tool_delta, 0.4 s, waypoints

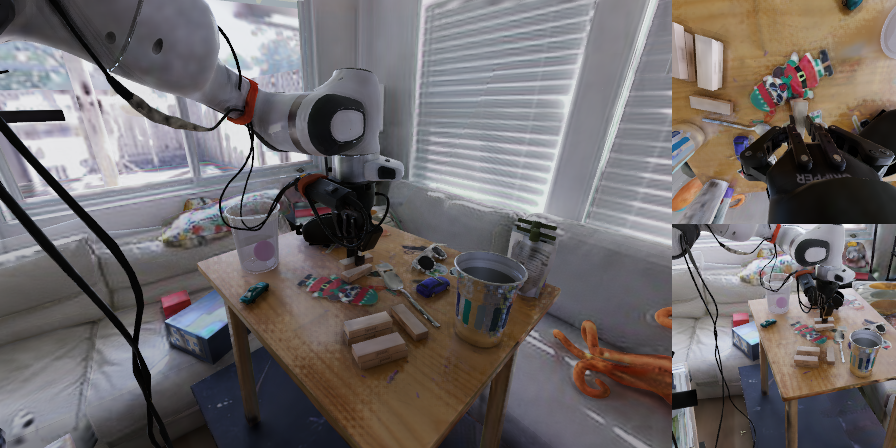R 33 306 560, 0 100 0, -56 0 83, 23. Camera 355, -1 38 92, 100 3 0

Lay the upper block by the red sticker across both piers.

R524463471500500464477
